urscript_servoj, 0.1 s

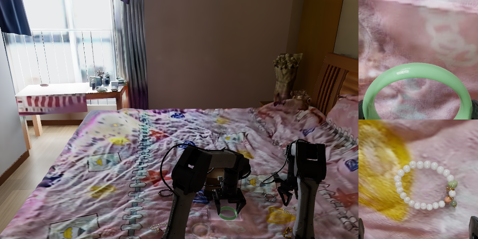R joints -18 112 87 -70 2 -47, 329 -342 97, -10 -1 -100, 49 -87 -4, 86. L joints -48 108 87 -70 0 -48, 232 -26 129, -1 1 -100, 1 -100 -1, 77. Camera -704 233 897, 93 -6 -36, -6 -100 0
servoj([-0.3068, 1.9628, 1.5243, -1.2205, 0.0420, -0.8197]) # right
rq_move(33) # right
servoj([-0.8363, 1.8762, 1.5128, -1.2233, -0.0009, -0.8411]) # left
rq_move(56) # left

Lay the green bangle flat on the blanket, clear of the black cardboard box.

rq_move(36) # right
servoj([-0.8205, 1.9789, 1.5496, -1.1718, 0.0166, -0.8268]) # left
rq_move(68) # left
